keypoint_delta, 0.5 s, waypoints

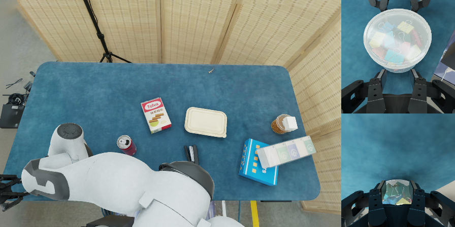R -461 808 87, -50 82 -27, 49 1 -87, 41. L -566 805 25, 46 84 30, 53 2 -85, 41. Camera 840, 2 92 40, 100 -2 0

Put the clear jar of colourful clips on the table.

R508506503499501497506499491 L492511492511494495508496504
